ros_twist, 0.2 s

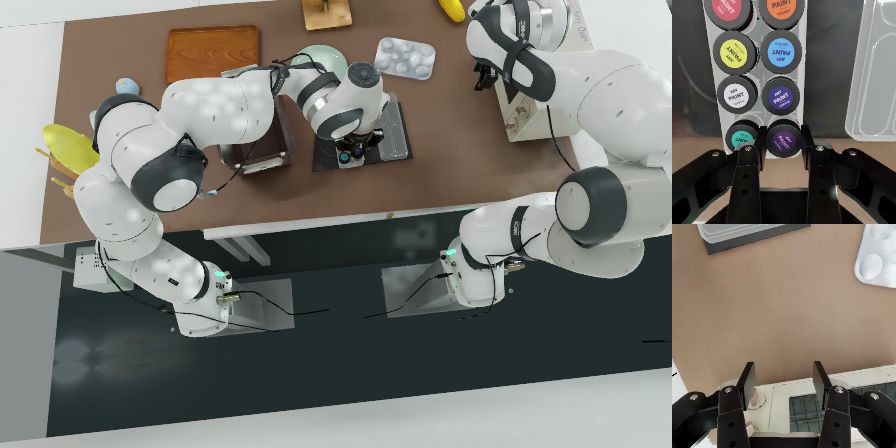R 409 -424 201, -1 0 -100, 98 -18 -1, 57. L 309 -96 52, 0 0 -100, 5 -100 0, 34. Camera -209 7 1086, 28 -2 -96, -10 -99 -1

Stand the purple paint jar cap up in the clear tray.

right_twist: {linear: {x: 0.000, y: 0.000, z: 0.000}, angular: {x: 0.00, y: 0.00, z: 0.00}}
right_gripper: {position: 0.057}
left_twist: {linear: {x: 0.001, y: -0.005, z: -0.001}, angular: {x: 0.00, y: 0.00, z: 0.00}}
left_gripper: {position: 0.048}
